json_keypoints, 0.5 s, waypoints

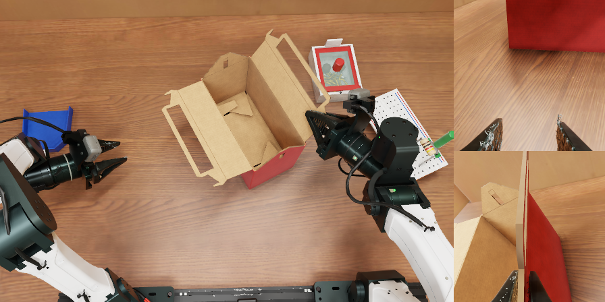R 346 -144 209, 75 58 -30, 39 -77 -51, 3. L 320 272 98, 39 -85 -35, -91 -42 1, 39. Camera 29 36 910, 33 -1 -94, -3 -100 0
{"right": {"points": [255.8, -213.6, 245.3, 341.8, -134.9, 214.8, 350.7, -152.1, 203.4]}, "left": {"points": [272.5, 373.7, 139.7, 292.8, 259.0, 98.3, 346.7, 284.1, 97.8]}}

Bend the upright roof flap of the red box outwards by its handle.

{"right": {"points": [260.9, -234.2, 197.3, 338.1, -143.2, 180.4, 341.9, -152.0, 162.8]}, "left": {"points": [273.8, 373.8, 139.7, 293.4, 258.9, 98.4, 347.8, 284.0, 97.8]}}
